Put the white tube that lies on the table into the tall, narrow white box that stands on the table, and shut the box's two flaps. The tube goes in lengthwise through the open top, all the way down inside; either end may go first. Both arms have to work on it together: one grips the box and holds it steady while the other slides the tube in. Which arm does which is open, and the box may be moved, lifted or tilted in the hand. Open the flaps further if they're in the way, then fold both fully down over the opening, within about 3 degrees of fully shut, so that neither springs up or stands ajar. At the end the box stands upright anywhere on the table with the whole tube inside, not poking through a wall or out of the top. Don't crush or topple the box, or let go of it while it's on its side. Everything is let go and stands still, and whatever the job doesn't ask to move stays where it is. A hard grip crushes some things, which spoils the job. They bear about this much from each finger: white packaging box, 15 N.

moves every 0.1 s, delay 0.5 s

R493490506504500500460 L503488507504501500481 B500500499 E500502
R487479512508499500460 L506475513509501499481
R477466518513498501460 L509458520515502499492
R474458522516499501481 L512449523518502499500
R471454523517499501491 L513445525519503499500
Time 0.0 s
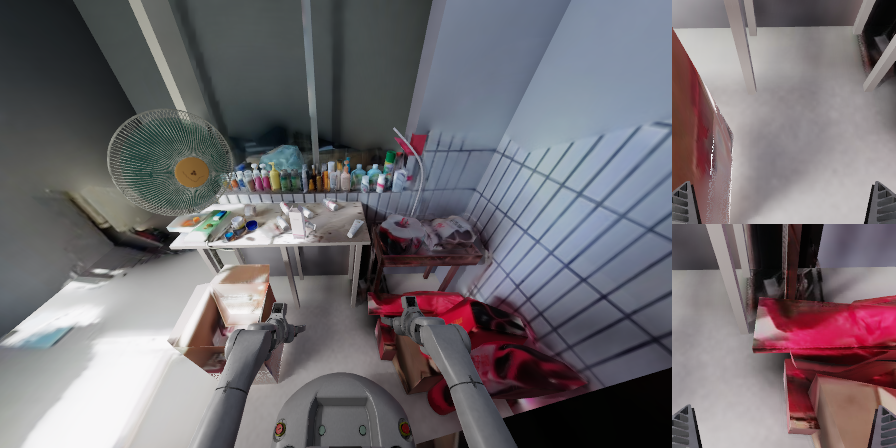C538 R569710351502586551600498499119e553607229 L454717345502588548600499498119e441607228 E500539

R471454523517498500500 L513445525519503499500
R471454524517498500500 L512444526520503499500
R471454524517499501500 L512443526520503499500
R471453524518499501500 L512443525519503499500
R471454524518499501500 L513443526519503499500
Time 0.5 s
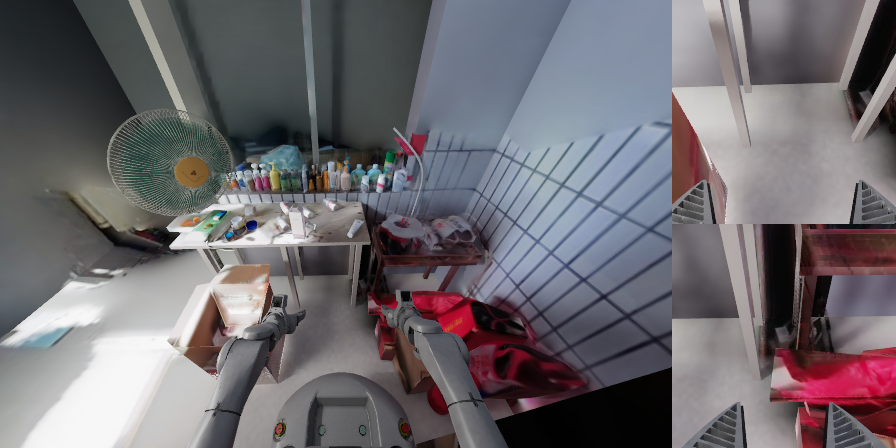C538 R559695359500574567600499501055e551606223 L458698355505575566600498495098e440606220 E500539

R472455523517498501500 L513443527520502499500
R471454524517498501500 L513443527520502499500
R477461521514499500500 L510454522516502499500
R482469517511499500500e503503509 L507462519513502500500
R490483510506499500500e504503506 L505480510507501500500
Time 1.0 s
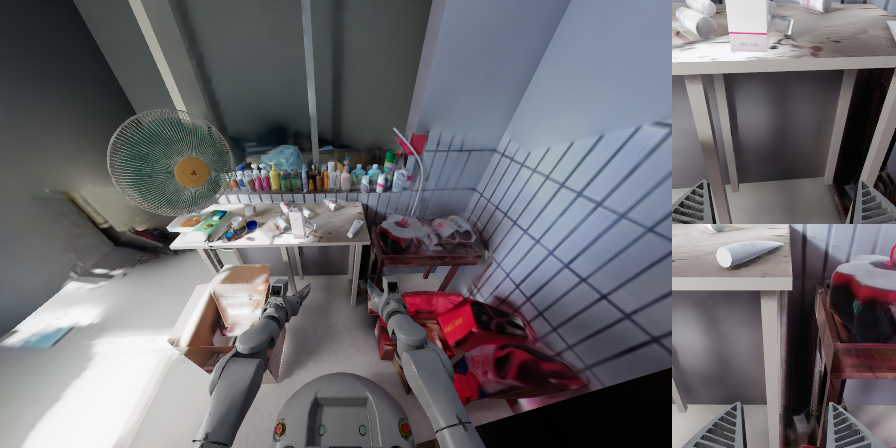C538 R544670372498550587600499503055e548603216 L464669369510548587599499490098e440604213 E500539

R498495504 L503492504
L501498502
L500498502
L501499501
B505501499
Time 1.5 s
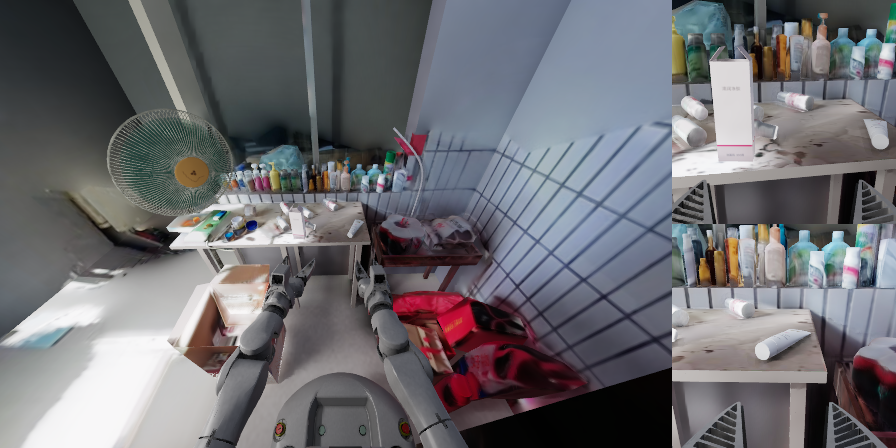C538 R533652381495528596600499506055e547603218 L469646380513522597599500487098e439604215 E500539

B509503499
B514505499
B518507500
B520508500
B521509500
B521509500
B521509500
B522509500
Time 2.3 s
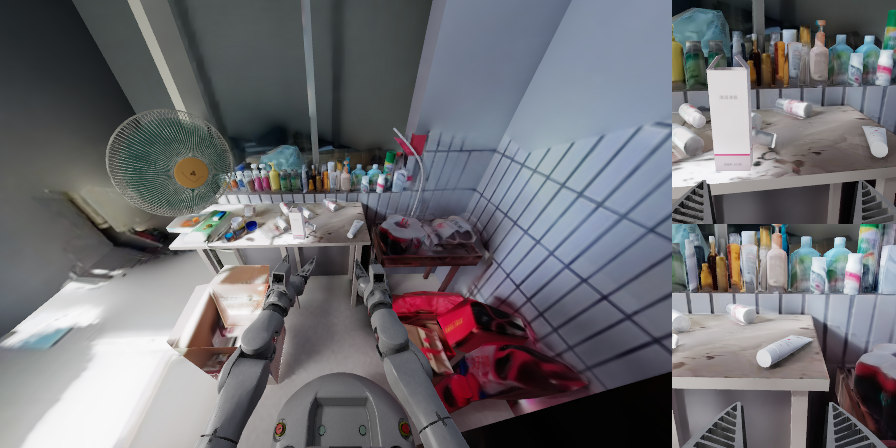C538 R532651382495527596600499506055e547604219 L470645381513521597599500486098e439604216 E500539

B522509500
B522509500
B522509500
B521509499
B521509500
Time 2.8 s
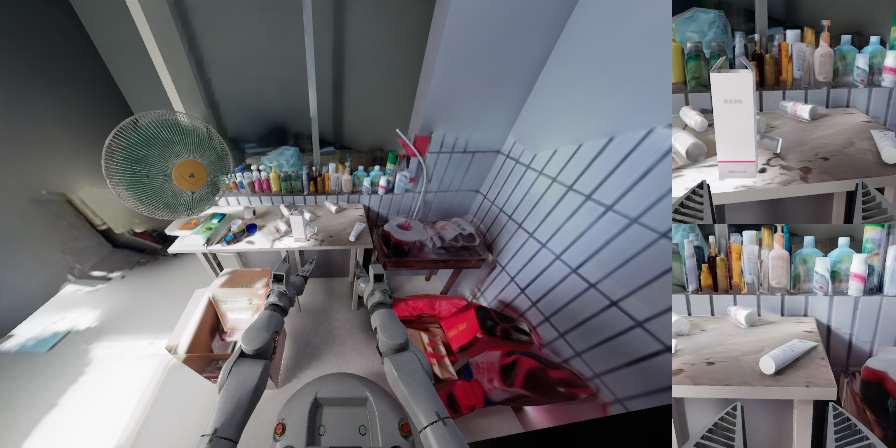C539 R530652384495527596600499505055e544605221 L468646383514521597599500486098e436605218 E500539

B521509500
B521509500
B521509500
B521509500
B521509500
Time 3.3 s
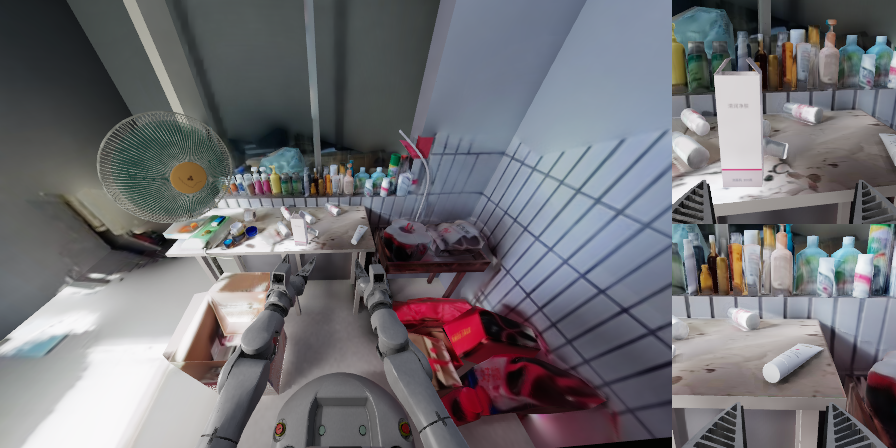C539 R529649382495527596600499505055e543602218 L467643381514521597599500486098e435603216 E500539

B521509500
B521509500
B522509499
B522509500
B522509500
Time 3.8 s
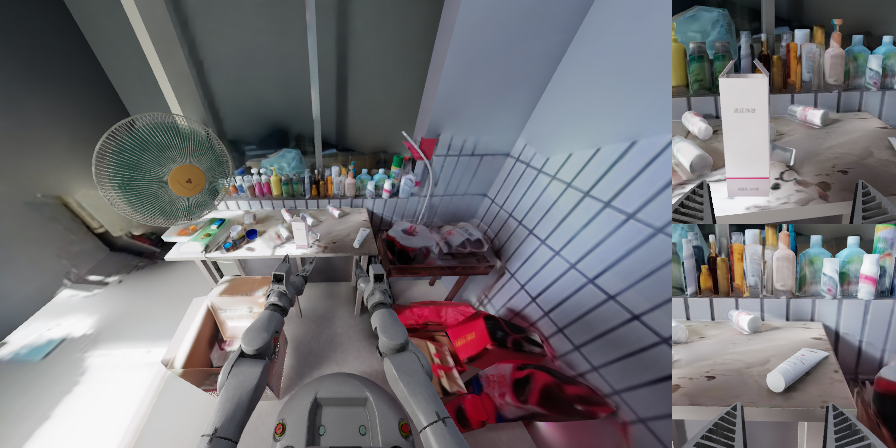C539 R532649382495527596600499506055e547602218 L470643380513521597599500486098e439602215 E500539

B522509500
B521509499
B521509499
B521509500
B521509500
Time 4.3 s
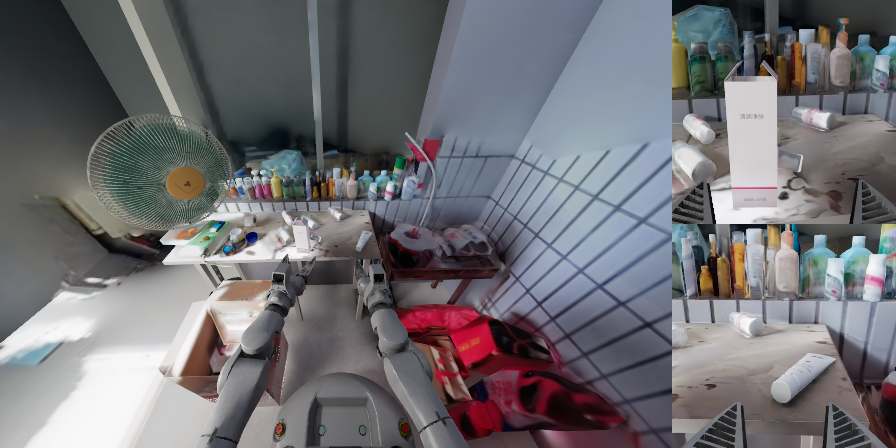C538 R528649382495527596600499506055e543601219 L466643381513521597599500486098e435602216 E500539

B521509500
B521509500
B521509500
B521509500
B522509500
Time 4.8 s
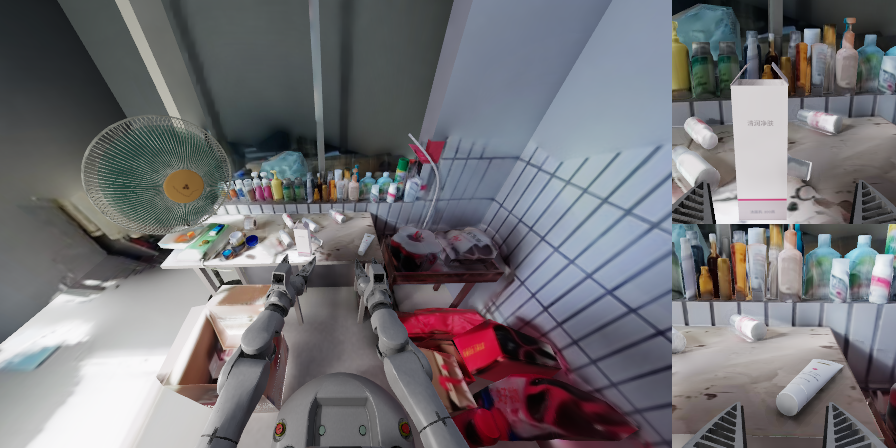C538 R532650383494527596600499506055e548603219 L470644381513521597599500487098e440603216 E500539

B522509500
B522509500
B522509500
B517507500
B512505500
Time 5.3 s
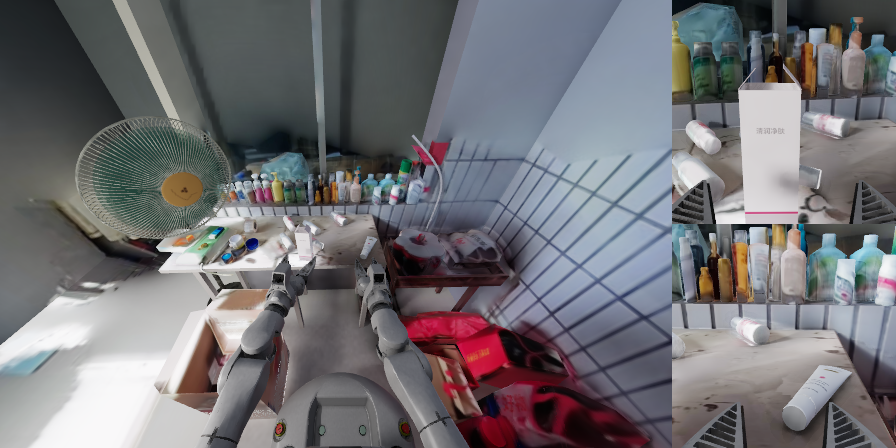C538 R530651381495527596600499506055e544604217 L467645379514521597599500486098e437604214 E500539

B507504500
hold
hold
hold
hold
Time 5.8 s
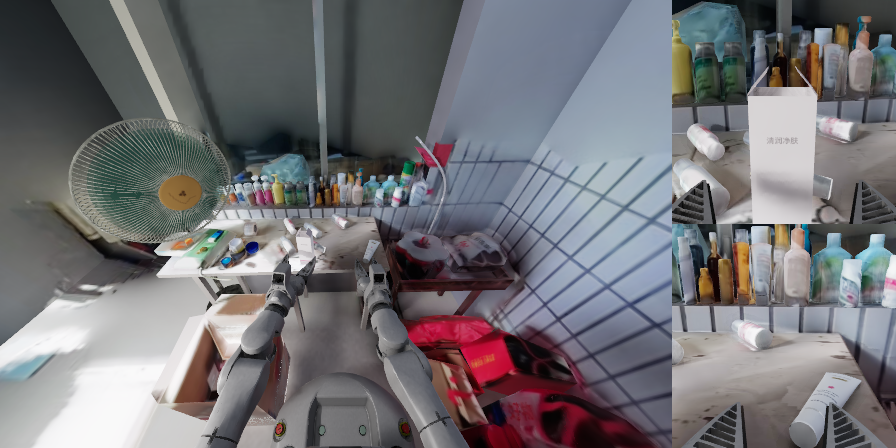C539 R531652380494527596600499506055e546605216 L469646378513521597599500486098e438605213 E500539

R501505503500506500495 L501504506500499500477
R502510505500512500495 L503508512500498500477
R497514508501518501500 L504508518500497500490
R498517511501523501500 L504507522
R496517515501523501500e473495554 L503505521501498500500
R496515519501522501500e478492570 L501502519
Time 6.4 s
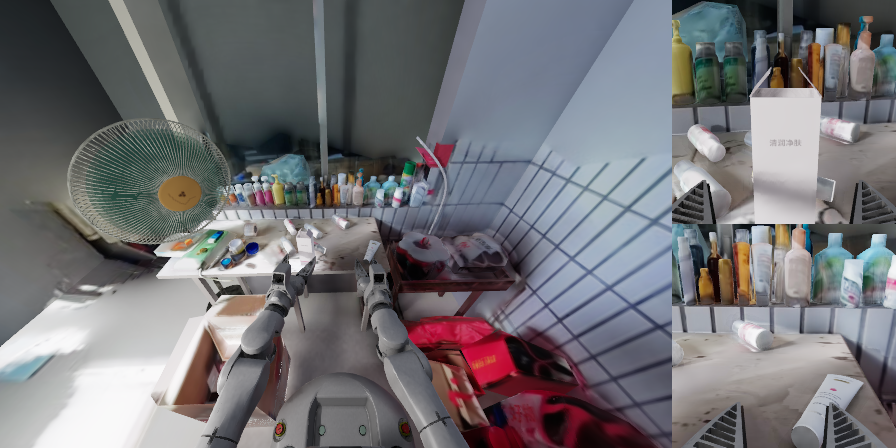C538 R532652383497527596600499503053e544603222 L468645381512521597599500488086e440604217 E500539

R503510523501514500500 L502502518
R499504526502506501500 L501501518
R504503520 L501501514
R503500516e505500519 L500500511
R501500508e506502507 L500500506
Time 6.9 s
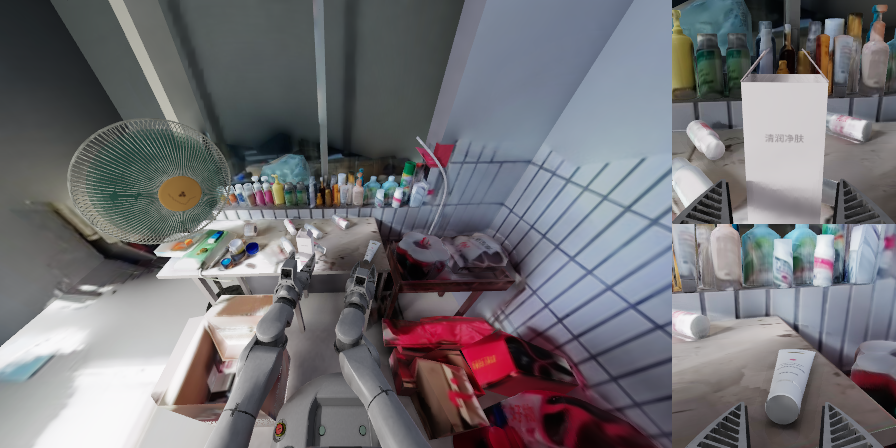C538 R534662385531528591595499468050e533600236 L470649389508521597600501491074e443607224 E500539

R502498504 L500500503
R500498501
hold
R498500500
R497501499
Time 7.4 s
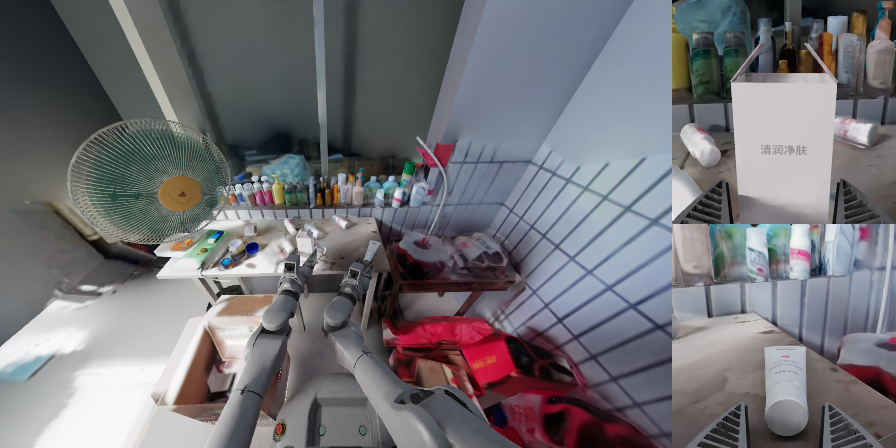C538 R536666394539527588591500459050e530597255 L471650396508521598600501491074e443608231 E500539

R498501499
hold
hold
L499500500500500500495
L499500500500500500495
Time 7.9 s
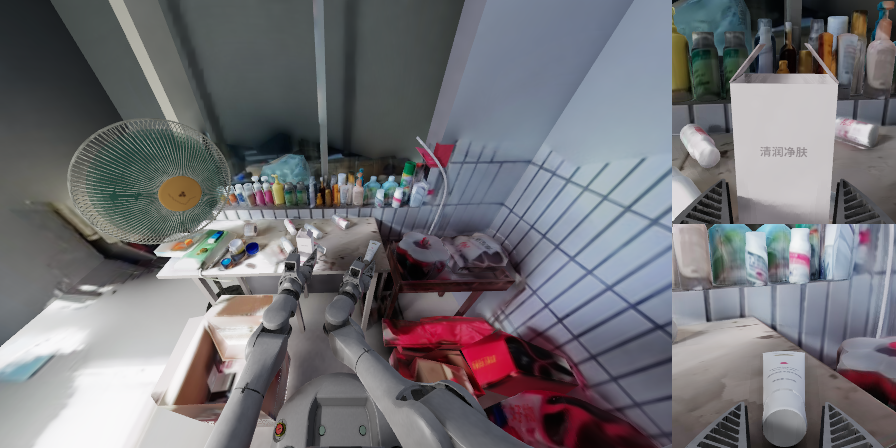C538 R536665394539526588591500459050e530598256 L471650396508521598600501492074e443608231 E500539

L500500500500500500495
L500500500500500500495
L500500500500500500495
L500500500500500500495
L500500500500500500495
hold
L500500500500500500508
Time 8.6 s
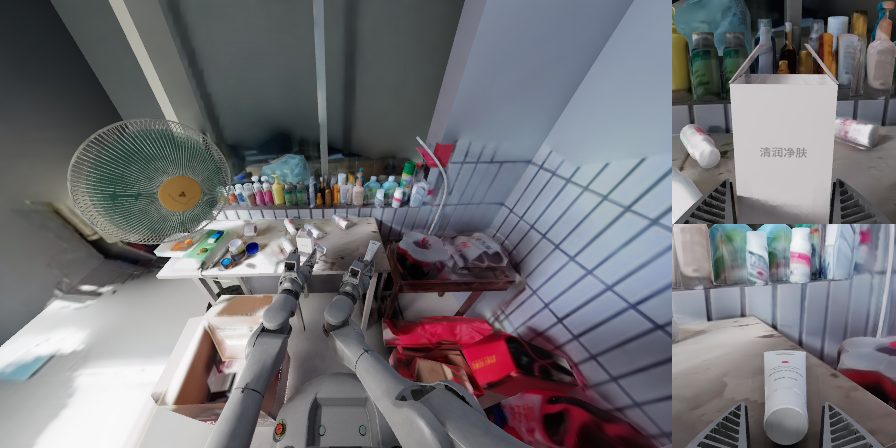C538 R536665394539526588591500459050e530598256 L470650396508521598600501492067e443608231 E500539

hold
hold
hold
R500500500500500500462 L500497500
R500500500500500500462 L500493501500501502500
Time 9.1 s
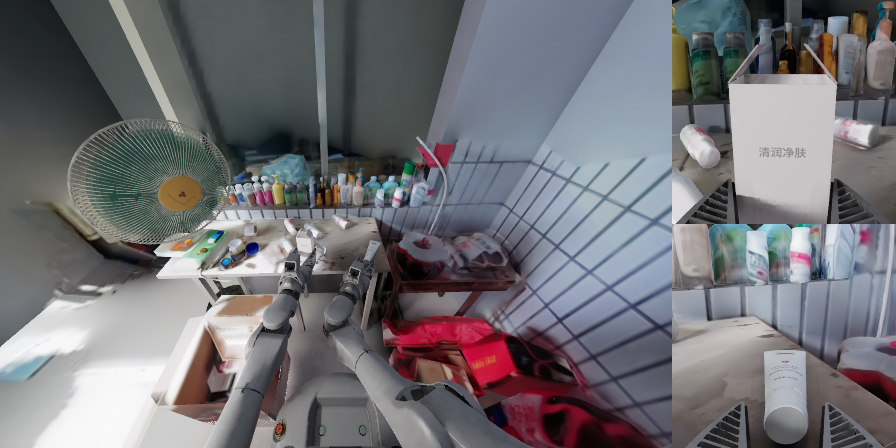C538 R536665394539526588591500459050e530598256 L470650396508521598600501492065e443608231 E500539

R500500501500500500482 L500492500500501503500
R500500501500500500484 L502490500500501504500
R501500501500500500484 L502489500499501504500
R501500501500500500485e505503498 L501488501499501505500
R500488500499497500490e513511479 L502489502500502507500
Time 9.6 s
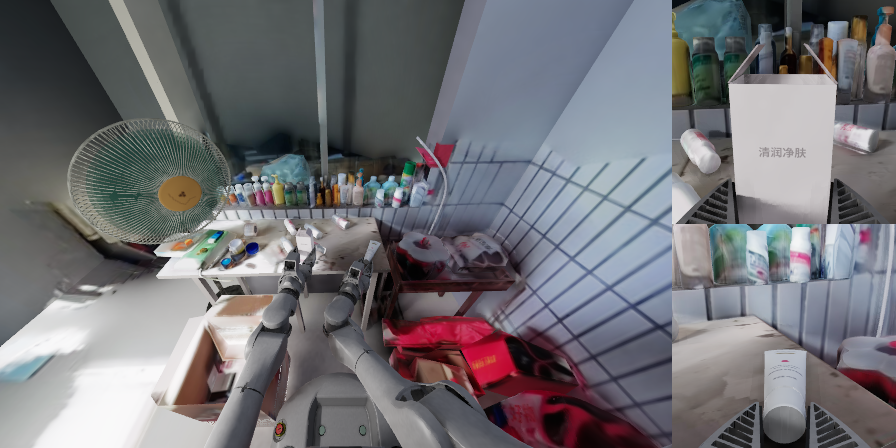C538 R536665394539526588591500459029e530598256 L470647397508519598600502492065e443608231 E500539

R503476501498494499490 L502489503501502509500
R501463496496488498490 L501492505502502511500
R500454494494482497490 L501494506502502512500
R499452492492476496490e549516457 L501498507502503512500
R498455491490472495490e557514473 L501500507502503512500
